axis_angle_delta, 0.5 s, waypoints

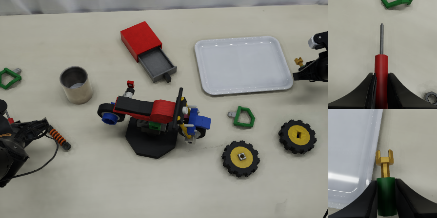R 471 -415 57, 53 13 -84, 27 -96 1, 19. L 307 337 57, 60 32 -73, 47 -88 0, 14. Camera -6 20 737, 47 -5 -88, -4 -100 4

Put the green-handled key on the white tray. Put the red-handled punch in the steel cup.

right position: -1.4 -2.3 -2.4; rotation: 0.28 0.28 -0.92 1.8; gripper: 0.0
left position: 0.0 0.0 0.0; gripper: 0.0
